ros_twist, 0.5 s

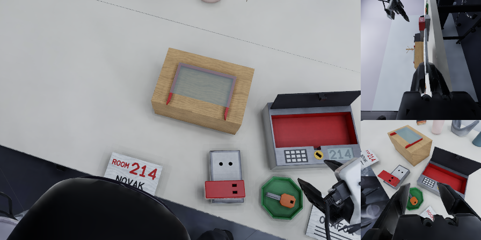R 248 -219 128, 49 62 -62, 78 -63 -1, 52. L 103 118 29, 68 -73 -1, 0 1 -100, 5. Camera 96 -36 669, 29 10 -95, 33 -94 0

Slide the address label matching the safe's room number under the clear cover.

right_twist: {linear: {x: 0.000, y: 0.000, z: 0.000}, angular: {x: 0.00, y: 0.00, z: 0.00}}
right_gripper: {position: 0.052}
left_twist: {linear: {x: 0.111, y: -0.042, z: 0.093}, angular: {x: 0.01, y: 0.03, z: 0.12}}
left_gripper: {position: 0.000}
